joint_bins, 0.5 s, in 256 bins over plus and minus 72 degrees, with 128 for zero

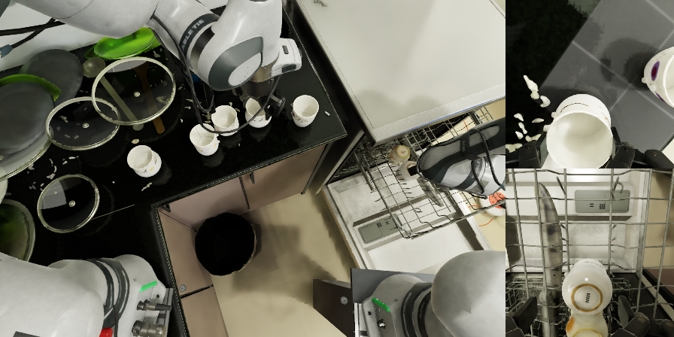R joints -36 69 2 -115 -20 188 140, 430 -527 -244, 9 3 -100, -41 91 -1, 89. L joints -11 23 -18 -130 15 151 -12, 455 39 54, -1 1 -100, -50 -87 0, 66. Camera 66 -2 718, 32 6 -94, 7 -100 -4

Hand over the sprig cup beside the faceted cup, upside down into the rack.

148 84 113 104 135 92 127 255 136 109 119 128 103 110 144 74
